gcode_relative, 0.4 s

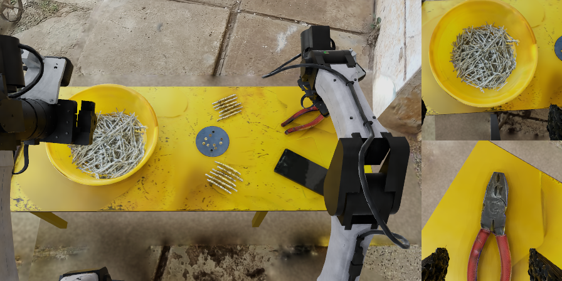R 496 -248 84, 30 -38 -87, -82 -58 -3, 63. L 272 269 306, 48 -2 -88, -2 -100 1, 94. Camera 1 1 854, 42 3 -91, 8 -100 0

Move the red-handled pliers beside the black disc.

T1 G91 G1 X8.7 Y1.2 Z-8.4 A0.3 B-0.1 C-1.9 S62.3
